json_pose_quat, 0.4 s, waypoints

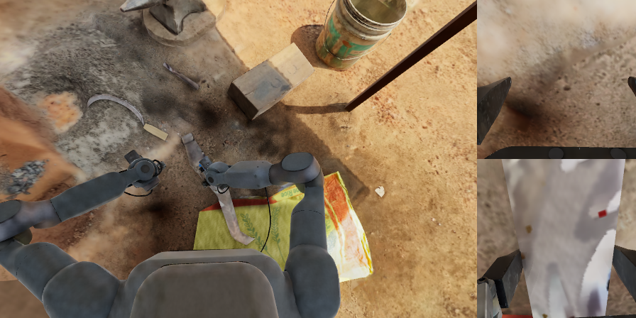R 378 -11 49, 11 7 -99, 62 -79 1, 75. L 369 253 198, 16 13 -98, 63 -78 -1, 101. Camera 152 -6 1320, 25 -11 -96, -2 -99 10
{"right": {"position": [0.378, -0.011, 0.049], "rotation": [0.017, -0.943, -0.326, -0.064], "gripper": 0.075}, "left": {"position": [0.369, 0.253, 0.198], "rotation": [0.037, -0.938, -0.331, -0.098], "gripper": 0.101}}

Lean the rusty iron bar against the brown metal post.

{"right": {"position": [0.400, -0.076, 0.137], "rotation": [0.021, -0.954, -0.259, -0.151], "gripper": 0.034}}
